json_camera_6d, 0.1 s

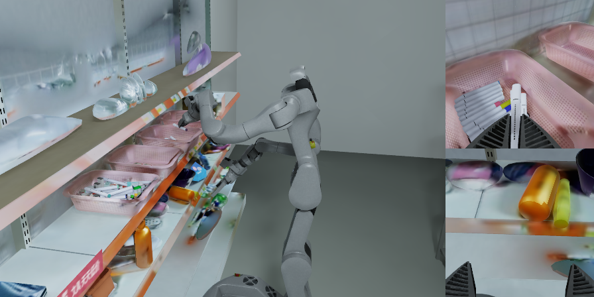R -43 246 2334, -64 67 38, 19 -34 92, 119. L -239 -132 2269, -50 34 80, 78 -21 58, 11. Base. Camera 803, 0 -94 -34
{"right": {"position": [-0.043, 0.246, 2.334], "rotation": [-0.746, -0.661, -0.083, 0.194, -0.335, 0.922], "gripper": 0.119}, "left": {"position": [-0.239, -0.132, 2.269], "rotation": [-0.366, -0.916, 0.162, 0.784, -0.210, 0.584], "gripper": 0.011}, "base": [0.000, 0.000, 0.000]}

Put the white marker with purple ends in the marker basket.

{"right": {"position": [-0.043, 0.246, 2.334], "rotation": [-0.746, -0.661, -0.080, 0.196, -0.333, 0.923], "gripper": 0.119}, "left": {"position": [-0.248, -0.127, 2.271], "rotation": [-0.375, -0.915, 0.148, 0.761, -0.213, 0.612], "gripper": 0.000}, "base": [0.000, 0.000, 0.000]}
